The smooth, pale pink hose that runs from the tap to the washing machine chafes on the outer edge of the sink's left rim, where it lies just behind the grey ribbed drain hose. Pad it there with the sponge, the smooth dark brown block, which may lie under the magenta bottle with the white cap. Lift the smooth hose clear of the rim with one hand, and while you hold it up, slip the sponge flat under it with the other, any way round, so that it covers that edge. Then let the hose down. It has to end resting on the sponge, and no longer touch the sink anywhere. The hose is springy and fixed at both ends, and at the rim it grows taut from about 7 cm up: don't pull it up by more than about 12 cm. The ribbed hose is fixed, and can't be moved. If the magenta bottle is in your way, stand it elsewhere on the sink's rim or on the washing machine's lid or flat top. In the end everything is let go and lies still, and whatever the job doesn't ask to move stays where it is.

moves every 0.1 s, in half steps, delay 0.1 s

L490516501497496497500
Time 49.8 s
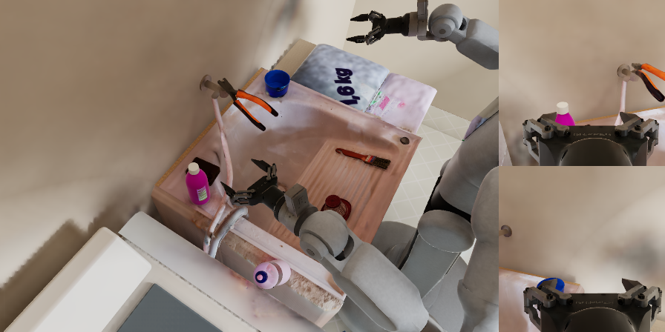C557 R580693515408528528528497596103e728701461 L487695374436528572575500566102e600700261

L482530502494494494500
L468554504490490486500e453468490
L455570503486486483500e436460490
L453576502483486484500
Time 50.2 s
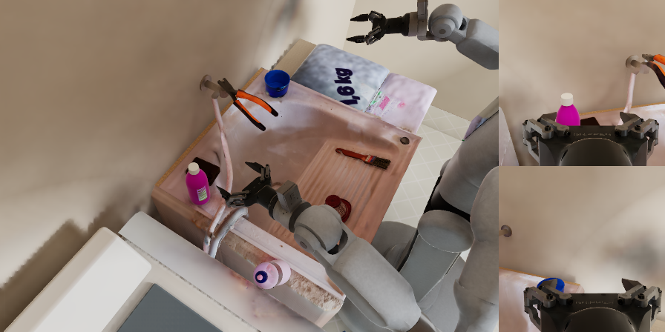C557 R580693515408528528528497596102e728701461 L481704375433537565570499572102e593697262

L454578502485488484500
L461562502490490486500e448480514
L466554500490490488500e449472505
L474540498491492490500
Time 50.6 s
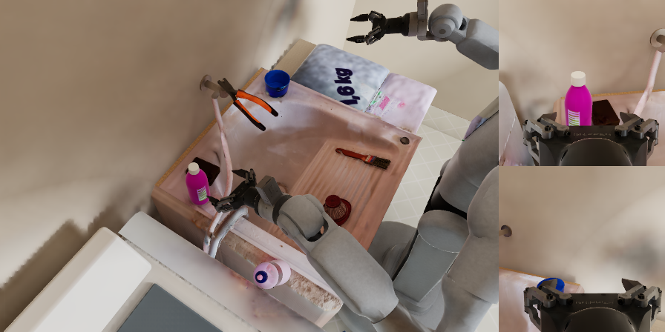C557 R580693515408528528528497596102e728701461 L473717375433549555563499577102e583694265

L481532500493494492500
L489516499e481482500
L498508501e489480491
hold
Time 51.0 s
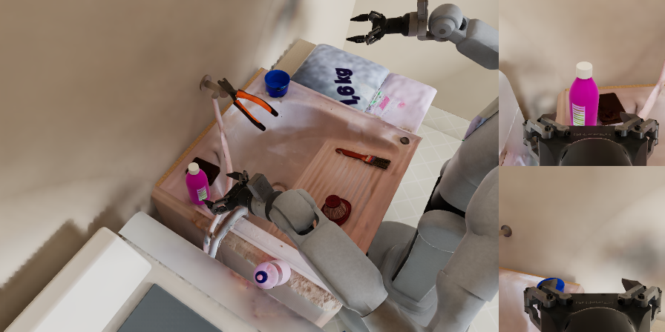C557 R580693515408528528528497596102e728701461 L471721375433553552561500579102e578692266

hold
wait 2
L485510507
L474518517
L460530525e462488520
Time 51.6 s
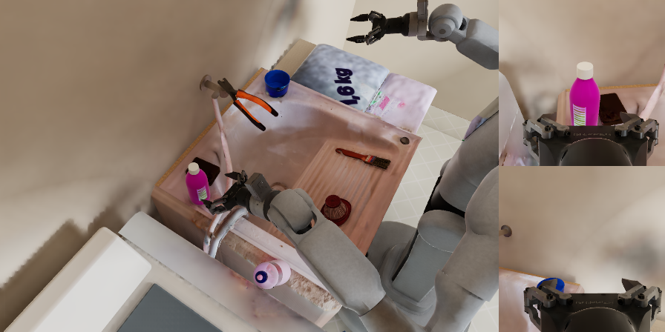C557 R580693515408528528528497596102e728701461 L469722377433553552561500579102e575691267

L451538532e454484527
L451540524
L459536523
L470528518e470490520
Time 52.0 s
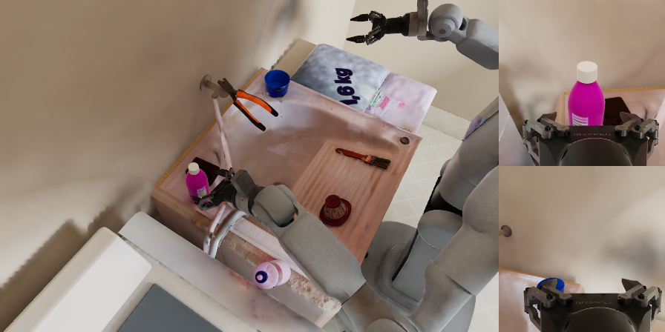C557 R580693515408528528528497596102e728701461 L460729383433553552562500579102e568690273

L475518514e471478509
L484512503
L496506501
hold
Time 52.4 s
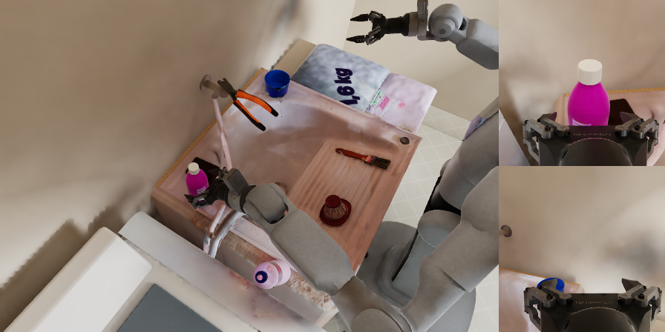C557 R580693515408528528528497596102e728701461 L457731385433553552561500579102e565689275

hold
hold
L501500502500500500460
L501500502500500500460
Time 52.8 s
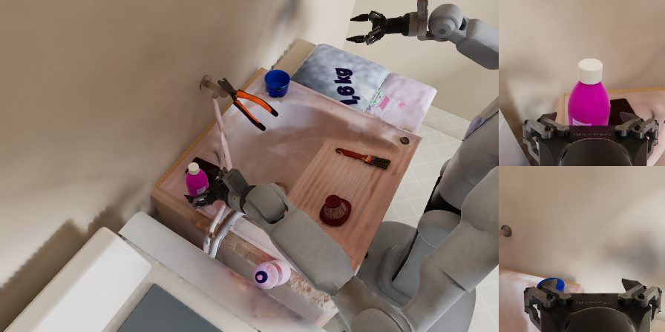C557 R580693515408528528528497596102e728701461 L457731385433553552561500579092e565689275

L501500502500500500460
L502500499500500500460
L500500500500500500460
L500500500500500500460
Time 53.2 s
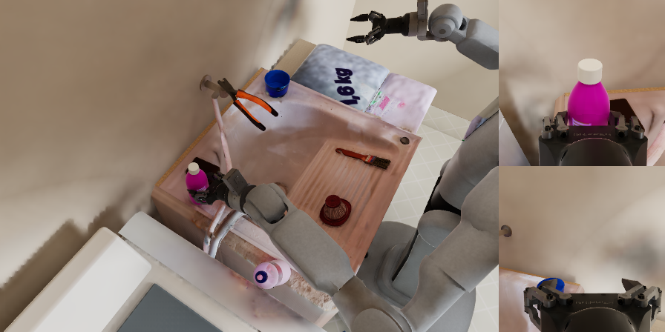C557 R580693515408528528528497596102e728701461 L457731385433553552561500579064e565689275

L500500500500500500460
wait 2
L502484499
L501466497
L503428489e486452475
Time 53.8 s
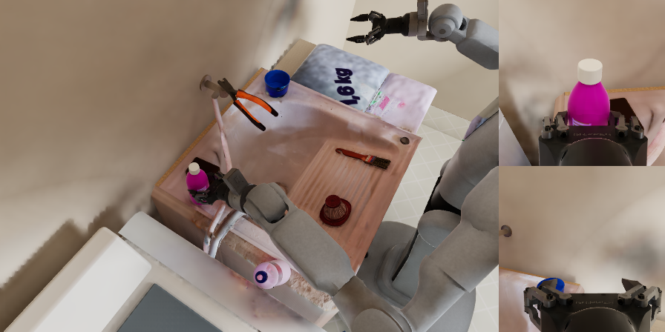C557 R580693515408528528528497596102e728701461 L458731384434555552561499579064e565686273

L497390482503498503490e483434465
L498372459502492508490
L509380443502486506490
L511384427499484504490
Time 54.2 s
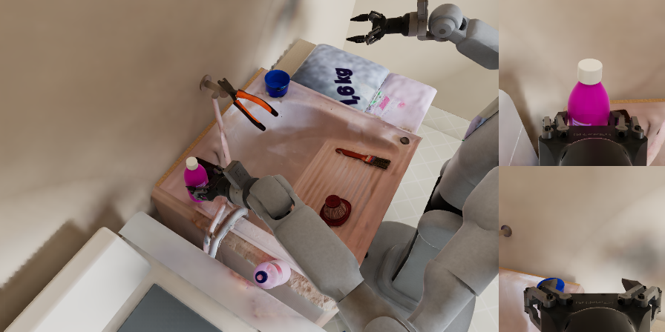C557 R580693515408528528528497596102e728701461 L459712375431555547556499583064e564672265

L513382427501484504490e516376436
L507392414501482504490e524334434
L500406406499482504490
L494426399499482504490
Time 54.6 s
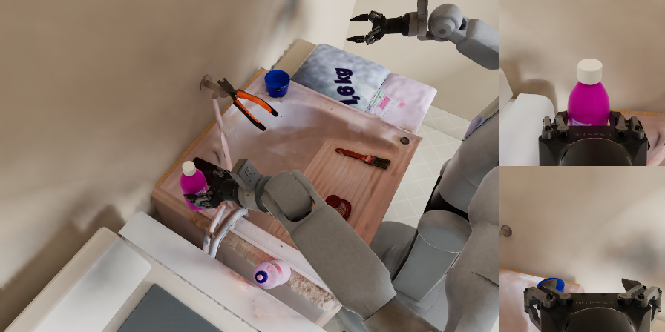C557 R580693515408528528528497596102e728701461 L461693357426555538544498590064e570645255

L487432391497482505490
L481458378497482503490
L475466378499482503490
L467472372499480503490
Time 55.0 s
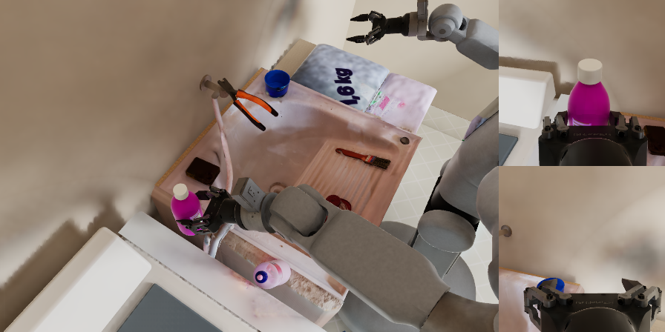C557 R580693515408528528528497596102e728701461 L459684334421555528533499594064e580614253

L462474371501480504490
L462478370501480504490
L461480368499480504490
L460488376499480504490
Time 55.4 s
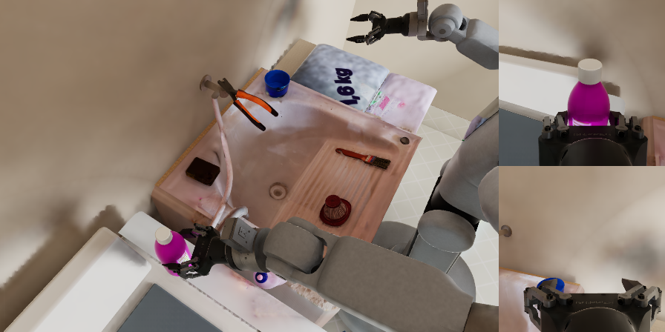C557 R580693515408528528528497596102e728701461 L453683309418555517520500598064e587607252

L460498385501480504490
L465506406501482504490
L467508422499486504490
L475506447501490504490
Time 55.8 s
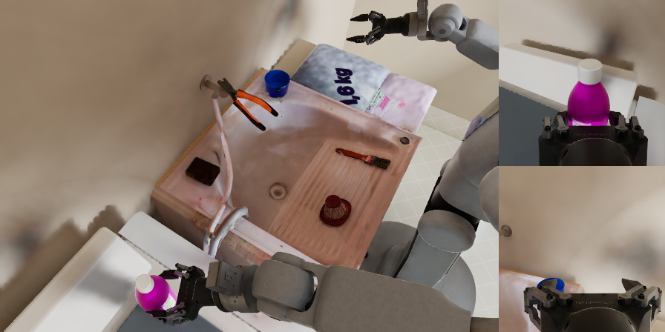C557 R580693515408528528528497596102e728701461 L447686290417555508509499600064e587607252

L478504457501492504490
L485494478
L491490490
L493486498
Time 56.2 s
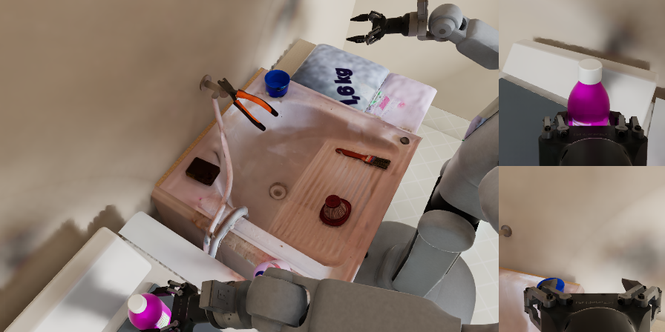C557 R580693515408528528528497596102e728701461 L445689285416554505506499600064e586608252

L493486498
L493486498
L495488497
L497490499
L497494499
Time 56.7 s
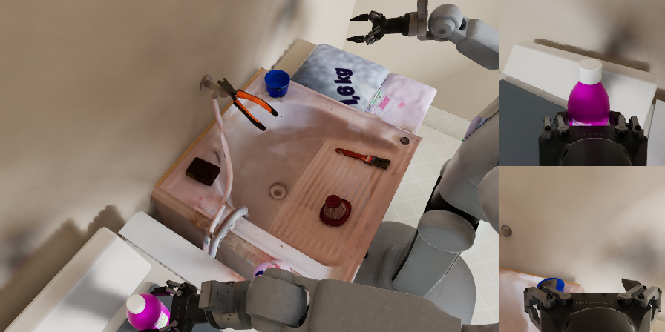C557 R580693515408528528528497596102e728701461 L445687284416553505505499600064e586608252

L498496501
hold
hold
hold
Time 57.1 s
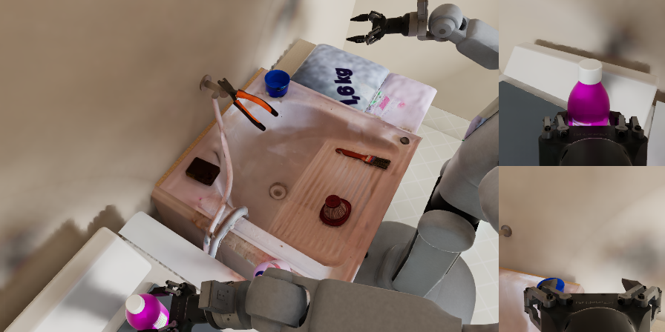C557 R580693515408528528528497596102e728701461 L444687284415553505505499600064e586608252

hold
L500508500
L500518500
L502524499
L503526497
L503518497
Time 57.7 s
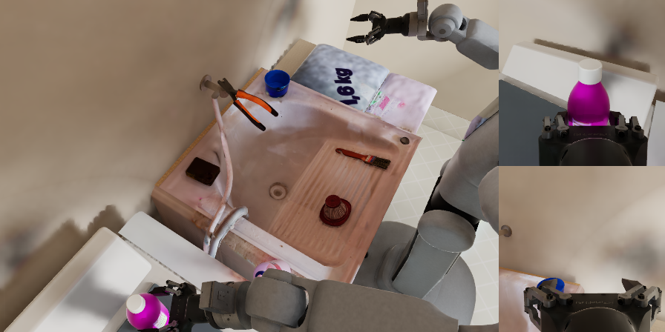C557 R580693515408528528528497596102e728701461 L444689285415552506506498600064e586609252

L503512495
L501506496
L501506497
L503508497
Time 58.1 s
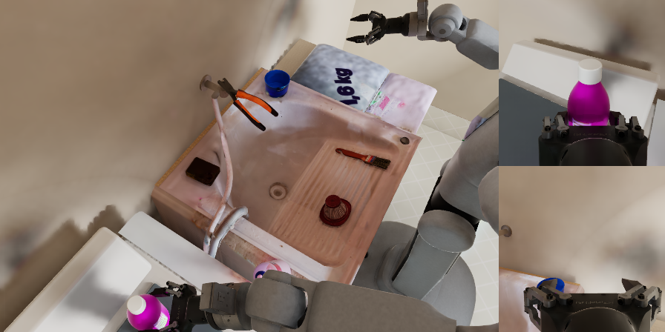C557 R580693515408528528528497596102e728701461 L444690285415553505505499600064e585609252

L504508499
L502506499
L502504499
L502504499
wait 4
R500500500500500500485 L500502500499500498529
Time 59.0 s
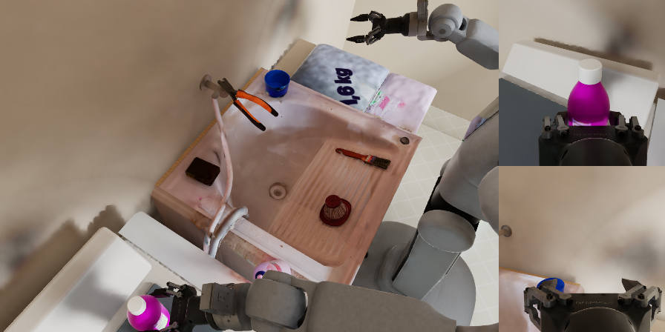C557 R580693515408528528528497596102e728701461 L444690284415553505505499600064e585609252

R500500500500500500485 L500502500499500498529
R500500500500500500489 L500502500500500500525
L500502500500500500508
L503504501
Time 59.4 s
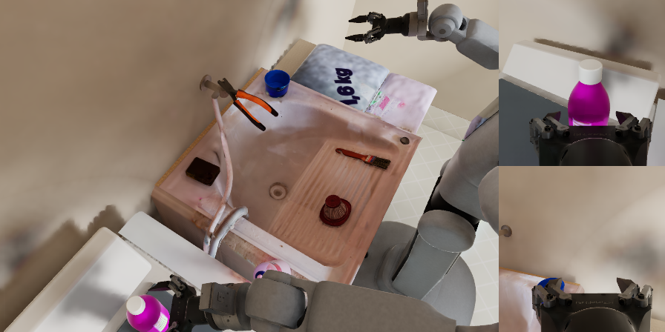C557 R580693515408528528528497596088e728701462 L444690284415553505505499600091e586609252

L503504501
hold
R486506483506496500500 L525498501
R475514466515492500500 L550496499
R452526433522484497500e508464533 L586492507
R438532415530480497500e500460546 L612494516499502496500
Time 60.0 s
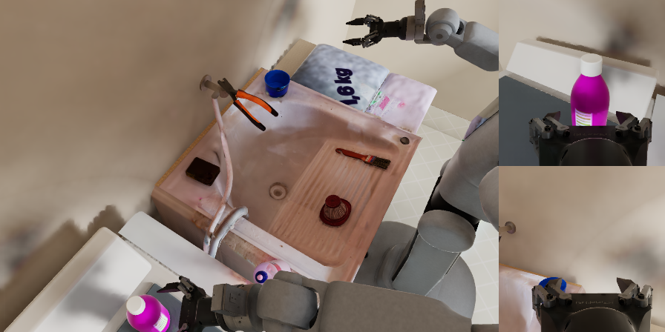C557 R575695509407525526524488596088e727700464 L453689283415552504505500600091e590604252

R431540400534476496500 L583506571498510488500
R428542395534476496500 L539512620499514484500
R426538395535476498500 L512510645498518482500
R426538395535476498500 L503510639497518482500
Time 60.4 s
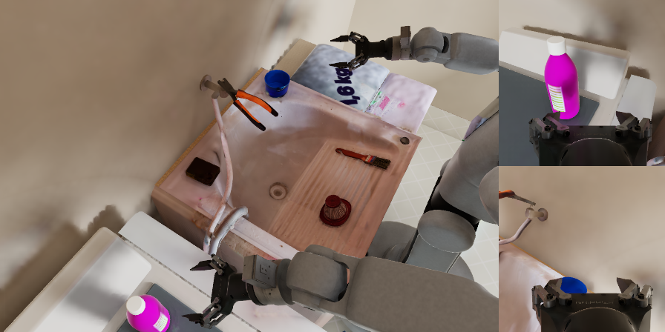C557 R560702489404522517507461592088e722698471 L465691302422562509513501599091e592602253

R427542399535478498500 L499508639497516484500
R427540399533476498500 L496506635499514484500
R425540400533476498500 L495508633499514484500
R426540402535478498500 L492512630499514484500e407554539
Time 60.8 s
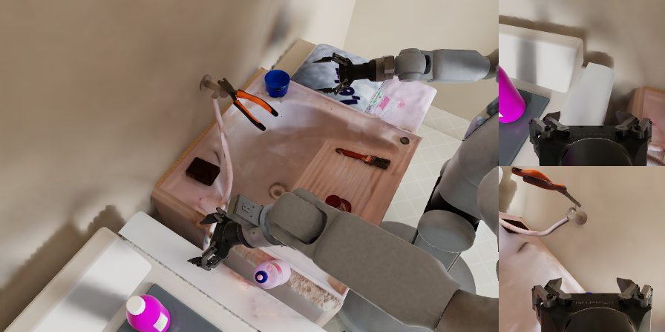C557 R545710469402520507493438578088e708703474 L465695330433572515524502597091e576611257

R424540398535478498500 L490524631499514484500e409484577
R425542400534476496500 L488534629495512485500
R425542400534476496500 L487550628495512485500
R426540404537478497500 L484556618494512487500
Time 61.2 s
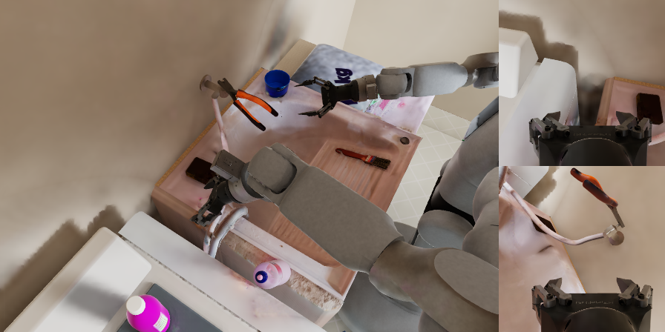C557 R530718449402522497480420556088e691708474 L464702357444580520534500594091e559609274

R427542399535478498500 L481566607494508487500
R427542401535478498500 L479570607496508489500
R427542401537478497500 L478572605495508489500
R426542402536478495500 L478574603495506489500
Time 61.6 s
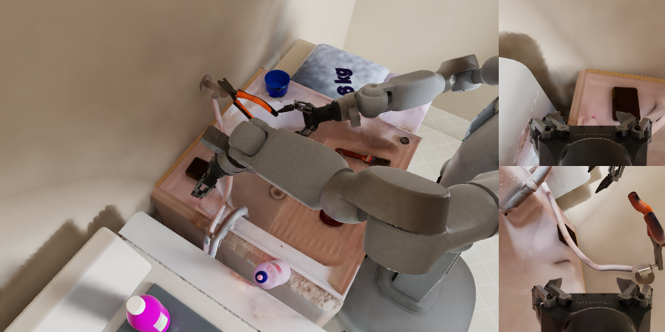C557 R518725431404524489473409533088e674709473 L462715377453586520539500592091e547606298

R429540407534478496500 L475568602495506491500
R434536416533480498500 L475568596495506491500
R447532431527484498500 L477554582498504492500
R456528438522486497500 L479542567498502494500e481558569
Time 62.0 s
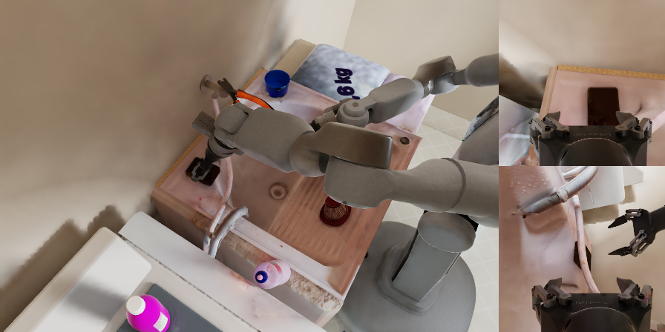C557 R503733411407530481469405504088e653708469 L460732399462590519545500589091e538614324

R466522458518490497500 L481528548499502496500e486550544
R475516468512492498500 L487522540
R487508485506496500500 L488508523
R496506495 L497500509
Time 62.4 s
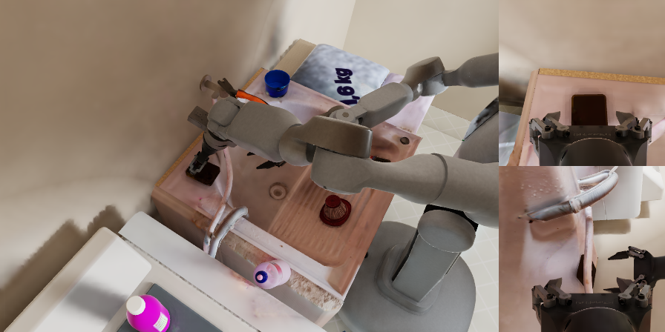C557 R498736404408533479468406493088e645706467 L458737406464591518546500589091e536622332

L497496503
L499496504
L499496504
L499498504
L499498504
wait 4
L495516504
L487532506
L483548505
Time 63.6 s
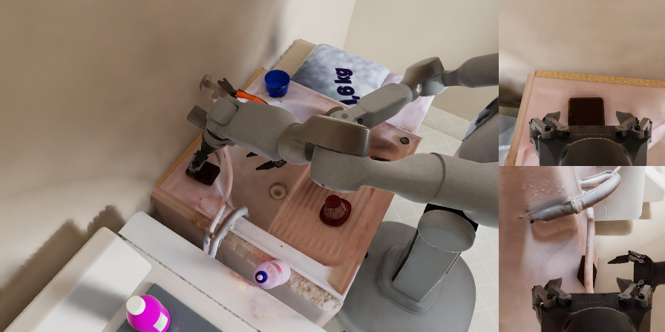C557 R498736404408533479468406493088e645706466 L456740408464591519546499589091e536625335

L478550505
L482540503498498501500
L484530501
L490514501e496524501
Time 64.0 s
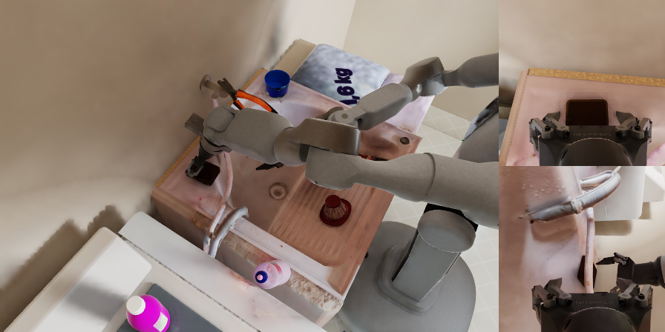C557 R498736404408533479468406493088e645706466 L453748409464591519545500589091e535631339

L496506499e498514492
L499500496
L499500496
L498502494
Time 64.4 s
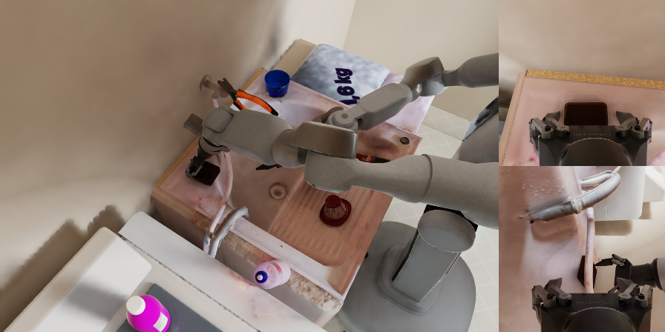C557 R498736404408533479468406493088e645706466 L453749409464591519545500589091e535633339

L501502496
hold
hold
hold
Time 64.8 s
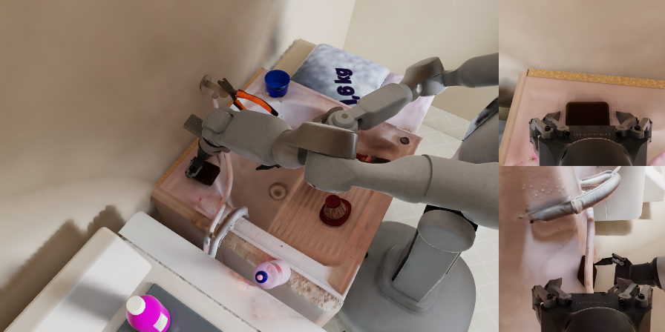C557 R498736404408533479468406493088e645706466 L453749409464591518545500589091e535633339

hold
L500500500500500500460
L500500500500500500460
L500500500500500500460
L500500500500500500460
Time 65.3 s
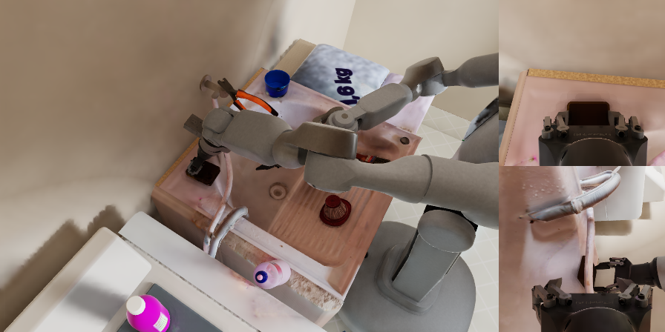C557 R498736404408533479468406493088e645706466 L453749409463591518545500589060e535633339

L500500500500500500460
L500500500500500500460
L500500500500500500460
hold
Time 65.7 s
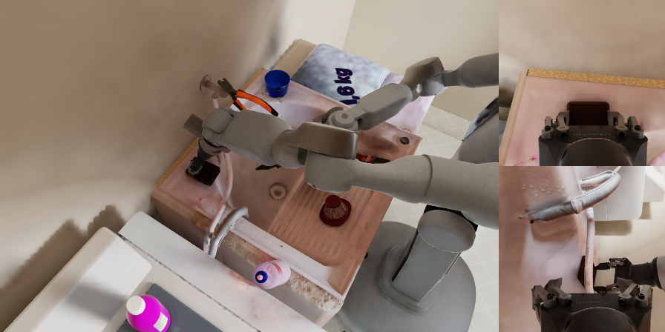C557 R498736404408533479468406493088e644706466 L453749409463591518545500589060e535632338

hold
L499484496
L498470494
R482504497 L493466463502498499490
R467510494 L491474431502496499490
R447518491 L487494404497494499490
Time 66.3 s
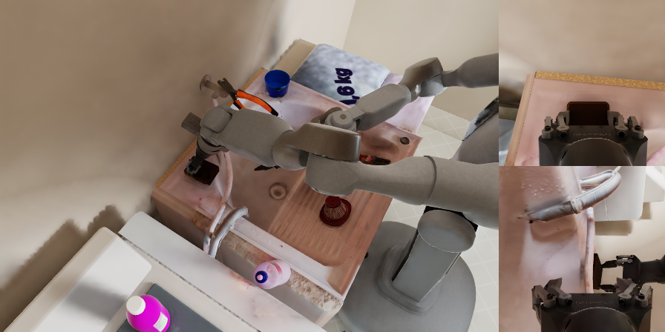C557 R495737403408533478468406493088e641706464 L451743401463591518543499590060e535629332

R434524491 L492504406499494498490
R437524494e444484467 L493508418500494500490
R444520496e449480472 L490506428
R458518500 L497504455500498500490
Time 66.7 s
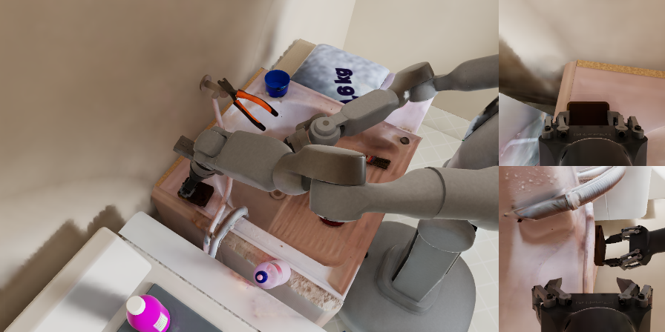C557 R483741401408533478468405493088e633704458 L449744384463591516540500592060e535627321

R470514497 L495502464
R484510501 L499500484
R494504502 L498500494
hold
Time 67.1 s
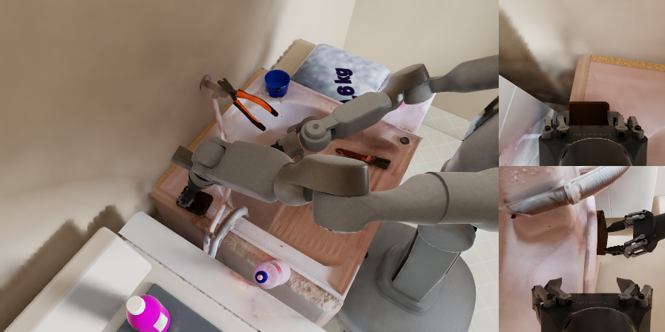C557 R479743400408533479468406493088e628703455 L449745379463591516539500592060e535627317

hold
hold
R501500502500500500460
R501500502500500500460
R501500502500500500460
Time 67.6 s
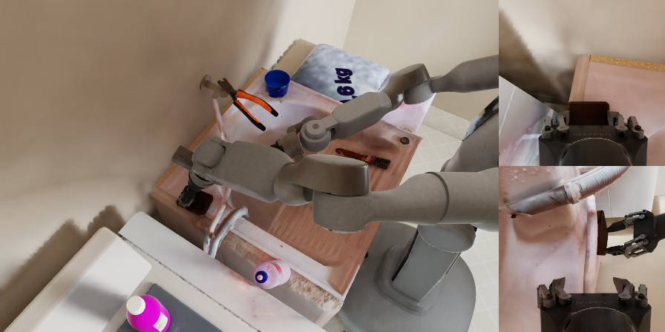C557 R479743400408533479468406493059e628703455 L449745379463591516539500592060e535627317

R501500502500500500460
R500500500500500500460
R500500500500500500465
R500500500500500500480
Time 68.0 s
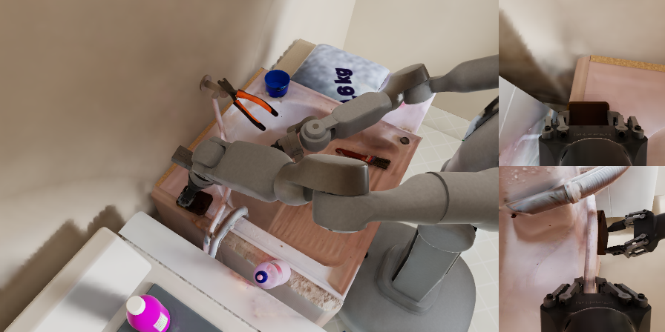C557 R479743400408533479468406493019e628703455 L449745379463591516539500592060e535627317

R500500500500500500482
R500500500500500500482
R500500500500500500482
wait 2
R504486492493498498490
R506470486487498498490
R506448473478496496490
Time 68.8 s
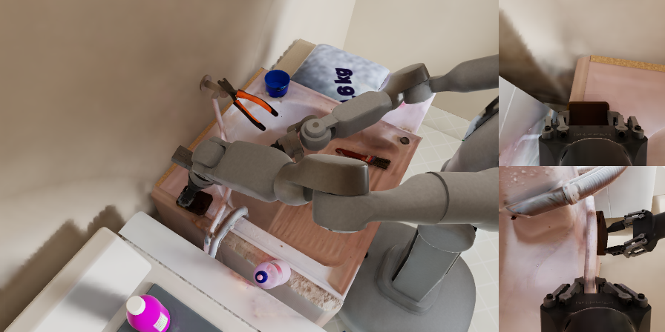C557 R480741400409534477466406496019e629702456 L449745379463591516539500592060e535627317

R508432464472494496490
R508428464472494498490e499488517
R506434467477494501490e497486518
R504444472484494503490
